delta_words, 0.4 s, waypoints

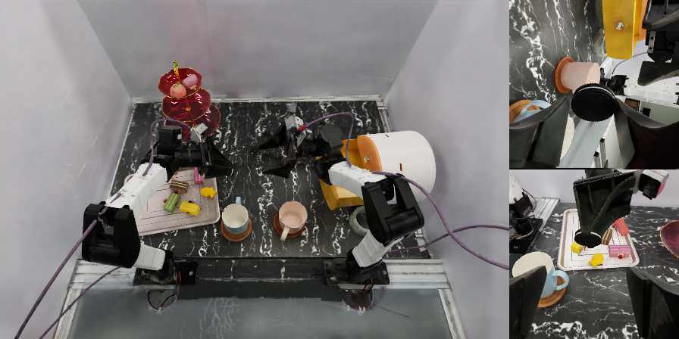R 13 712 461, -99 -5 -9, -9 2 100, 86. L -101 757 454, 90 36 24, 38 -92 -6, 46. Camera 953, -2 86 51, 100 2 0

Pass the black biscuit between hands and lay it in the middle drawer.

R tipaway 0 open 1 L right 33 up 45 away 8 tipnear 4 ccw 6 tipright 18 close 45
